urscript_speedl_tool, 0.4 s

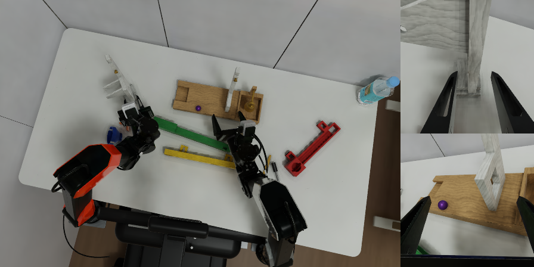R 94 963 229, -28 20 94, 90 39 19, 94. L -227 981 288, -34 26 91, 94 0 35, 38. Camera 1047, 1 98 18, 100 -1 0

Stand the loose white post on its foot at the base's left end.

speedl(in_tool([0.000, 0.000, 0.000, 0.00, 0.00, 0.00]), a=5) # right
rq_move(0) # right
speedl(in_tool([-0.003, -0.002, 0.049, -0.03, 0.00, 0.02]), a=5) # left
rq_move(152) # left
